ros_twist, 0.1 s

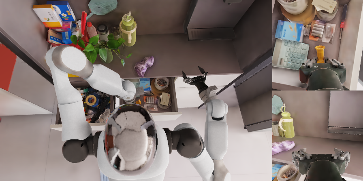R 426 -360 102, 94 22 -27, 23 -97 0, 102. L 274 -13 -88, 2 -14 -99, -98 -17 0, 25. Camera -42 -12 1036, 34 -1 -94, -5 -100 0

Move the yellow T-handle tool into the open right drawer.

right_twist: {linear: {x: 0.000, y: 0.000, z: 0.000}, angular: {x: 0.00, y: 0.00, z: 0.00}}
right_gripper: {position: 0.102}
left_twist: {linear: {x: 0.001, y: -0.001, z: -0.033}, angular: {x: 0.00, y: 0.00, z: 0.00}}
left_gripper: {position: 0.000}
